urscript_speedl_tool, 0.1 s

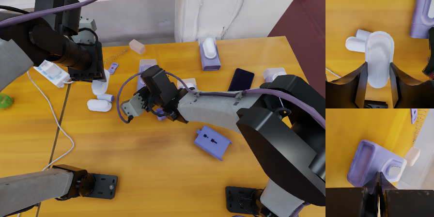R -87 519 313, -61 62 49, -36 -77 53, 0. L -223 395 278, -2 89 46, 100 1 3, 35. Camera 569, -4 92 39, 100 5 0

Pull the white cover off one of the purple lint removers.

speedl(in_tool([0.000, -0.012, -0.003, 0.06, 0.01, 0.01]), a=5) # right
rq_move(255) # right
speedl(in_tool([-0.256, -0.080, -0.002, 0.00, 0.00, 0.00]), a=5) # left
rq_move(203) # left
